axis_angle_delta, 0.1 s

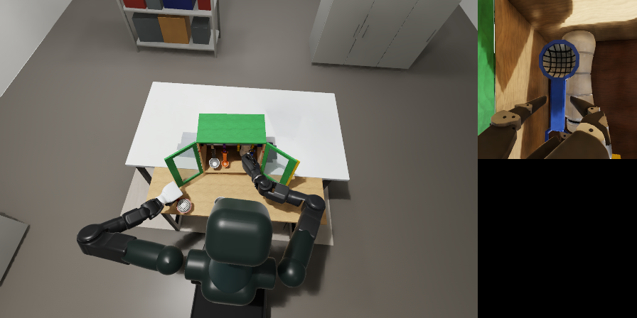R 560 -51 161, 94 -11 -32, 11 99 0, 30, tips 21 70 204, 17 120 202, 3 69 135, -20 76 137, -43 84 138. L 324 315 74, 15 -1 -99, 78 -61 13, 16, tips 7 92 184, 9 131 179, 20 97 133, 42 104 129, 65 111 125. Camera -82 -16 1277, 49 2 -87, 9 -100 2

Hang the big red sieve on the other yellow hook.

right position: -0.1 -0.2 0.0; rotation: -0.80 0.16 -0.57 0.7; gripper: 3.9; little: 0.0 0.0 0.0
left position: 0.0 -3.5 0.9; rotation: 0.30 -0.75 -0.59 8.6; gripper: 0.0; thumb: 0.0 0.0 0.0; little: 0.0 0.0 0.0
